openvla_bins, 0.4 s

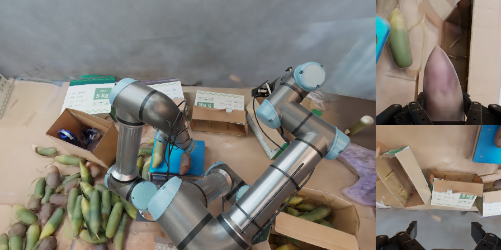R 323 -122 819, 2 1 100, -100 -1 2, 88. L -111 -33 1320, -12 6 99, -23 -97 4, 63. Camera 1272, -1 -51 -86

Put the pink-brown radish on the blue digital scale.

128 128 128 128 128 128 255 128 128 129 128 128 128 65
